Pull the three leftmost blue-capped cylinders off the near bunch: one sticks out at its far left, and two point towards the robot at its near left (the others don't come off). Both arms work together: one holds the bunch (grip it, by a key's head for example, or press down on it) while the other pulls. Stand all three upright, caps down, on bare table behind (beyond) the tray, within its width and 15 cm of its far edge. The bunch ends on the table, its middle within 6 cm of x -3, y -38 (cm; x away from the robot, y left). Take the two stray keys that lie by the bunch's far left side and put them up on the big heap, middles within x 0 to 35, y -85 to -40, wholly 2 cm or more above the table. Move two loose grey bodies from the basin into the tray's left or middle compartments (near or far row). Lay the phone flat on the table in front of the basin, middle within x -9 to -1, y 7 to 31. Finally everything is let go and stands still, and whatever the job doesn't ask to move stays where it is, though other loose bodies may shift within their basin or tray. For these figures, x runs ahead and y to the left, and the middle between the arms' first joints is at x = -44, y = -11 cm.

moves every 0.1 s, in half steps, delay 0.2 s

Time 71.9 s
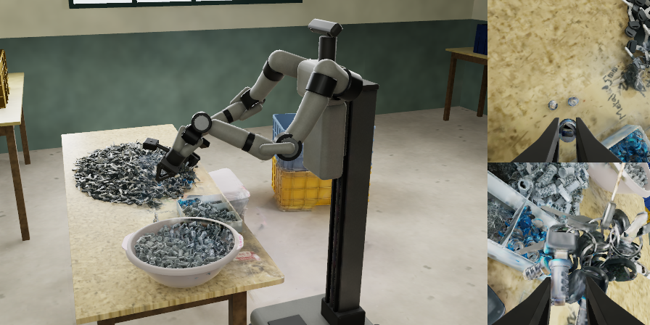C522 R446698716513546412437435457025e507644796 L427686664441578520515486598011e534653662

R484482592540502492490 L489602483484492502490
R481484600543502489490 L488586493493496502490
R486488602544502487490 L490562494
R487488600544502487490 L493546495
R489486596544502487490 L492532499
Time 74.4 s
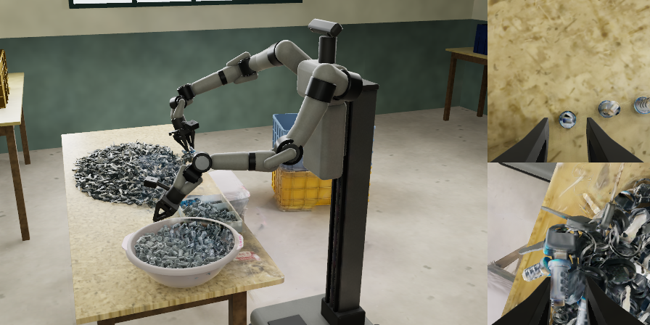C522 R443695777535593487427518434024e504613805 L425716658438578505507500600026e536658668

hold
L504486500
L506472500
L508450518499500497500
L514440535498500493500
L511434571500502489500
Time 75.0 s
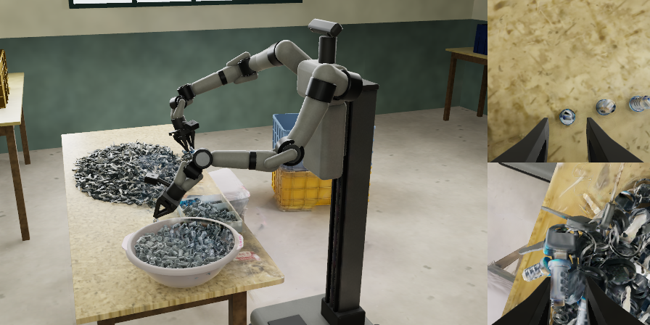C522 R443695777535593487427518434024e504613805 L426711658439579504507500600026e536658668

L508434597501502487500
L513448621501502485529
L519460623501502487529
L537492621501502487516
L548514615501500487500
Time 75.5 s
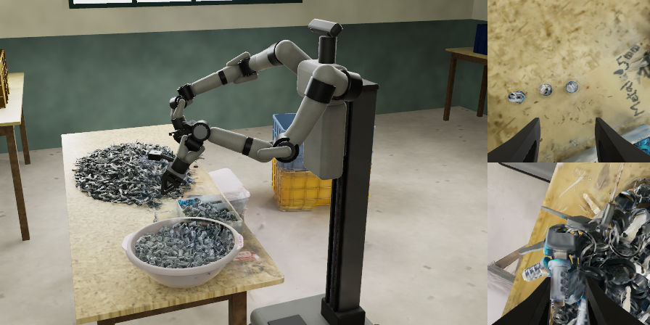C522 R443695777535593487427518434024e504613805 L431698679449586503508501600045e534658675

L553524613501500487500
L550524614502500488500
L547526610501500485500
L545532605500500483500
L534554578502500479500
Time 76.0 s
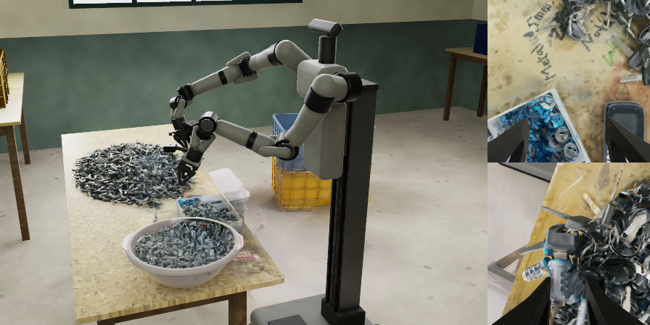C522 R443695777535593487427518434024e504613805 L443701708459591503510501600054e536662694

L520570548500500477500
L504556517499498487500
L498534506e495490518
L490510498e501496515
L495504507
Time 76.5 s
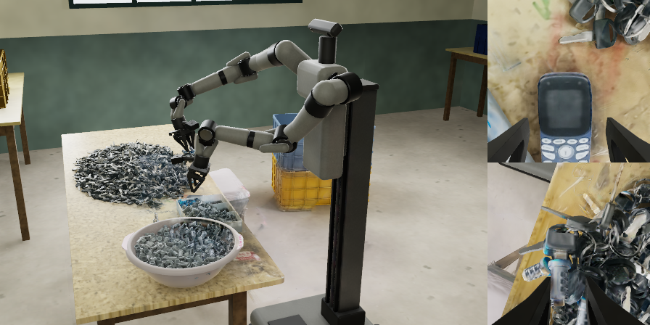C522 R443695777535593487427518434024e504613805 L450716721474597500511503599054e536659704

L496502505
L497500503
L497500503
L497500503
hold
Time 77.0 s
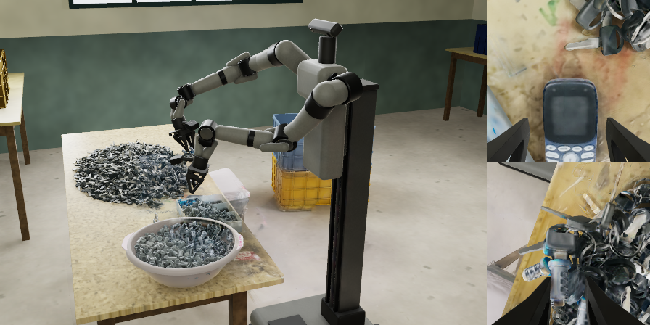C522 R443695777535593487427518434024e504613805 L450717722474597501511501599054e536659706

hold
hold
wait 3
L496514499
L494528500500502500500
L496538500
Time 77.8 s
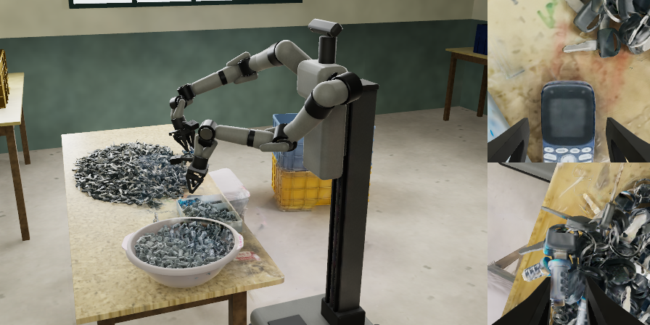C522 R443695777535593487427518434024e504613805 L449717722473596503510500599054e536659706

L494538498
L499530497
L500518500
L498506499
hold
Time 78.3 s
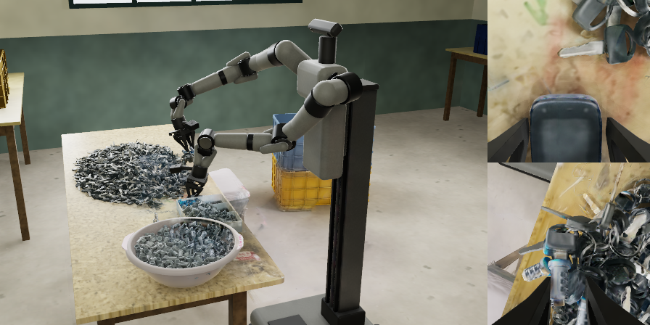C522 R443695777535593487427518434024e504613805 L449726722474596503511500599054e534658705

L498498499498502499481
L499500497498502499481
L499498497500500500489
L499500497500500500489
L500500500500500500489
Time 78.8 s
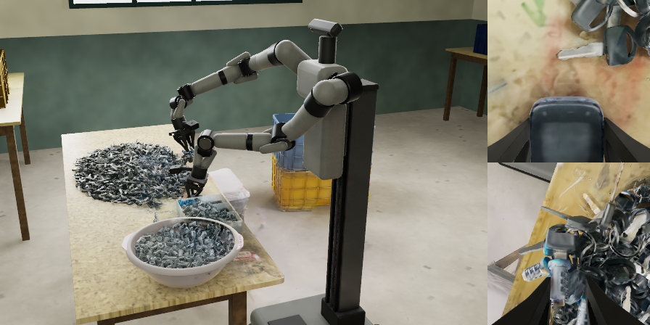C522 R443695777535593487427518434024e504613805 L449726723474597503511500599047e534658705

L500490500
L500478500
L500458500
L501448503
L500456504
L502470505
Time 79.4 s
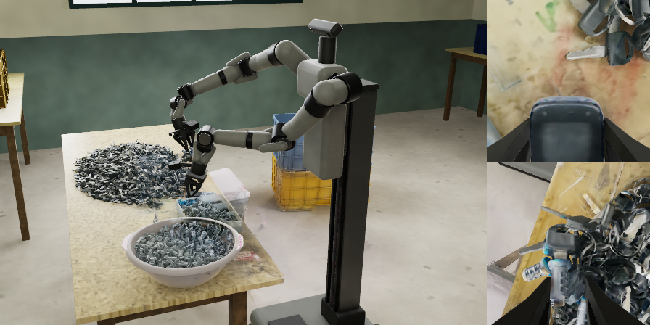C522 R443695777535593487427518434024e504613805 L448720721474596502511501599047e534658705

L504484506
L500490504
L500496504
L500496504
L502498505
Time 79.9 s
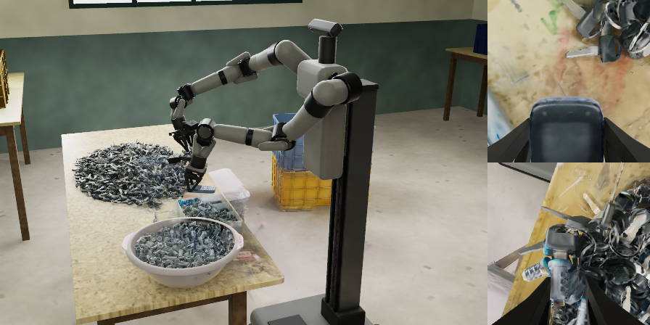C522 R443695777535593487427518434024e504613805 L448715722474596503511500599047e534658705

L503498503
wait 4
L503488499500506504490
L503476499503510510490
L508456497506520517490
L513442490507528522490
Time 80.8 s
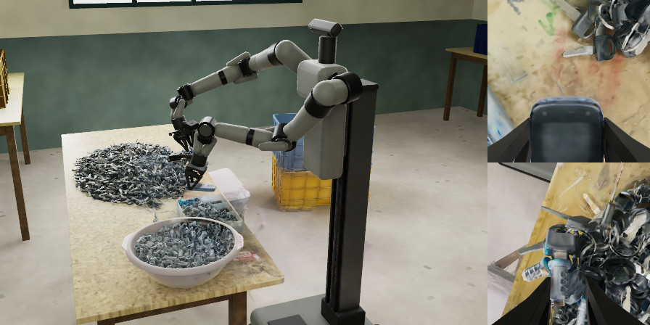C522 R443695777535593487427518434024e504613805 L448713722471596504514500599047e536659703

L528440460506534524490
Re497488492 L543448429507536522490
Re495486492 L557472385497532514490
R494496498 L563490374496526509490
R499500485 L565494377500524506490
